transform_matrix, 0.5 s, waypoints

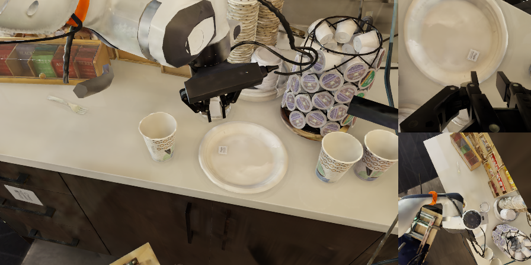R 535 213 154, 11 -6 -99, -95 30 -13, 29. Camera 252 -195 691, 32 55 -77, 86 -51 -1
matrix: -0.304 -0.946 0.112 0.535 -0.953 0.298 -0.060 0.213 0.024 -0.125 -0.992 0.154; gripper: 0.029

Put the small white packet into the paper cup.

matrix: -0.582 -0.813 -0.004 0.560 -0.813 0.582 -0.001 0.207 0.003 0.003 -1.000 0.049; gripper: 0.030
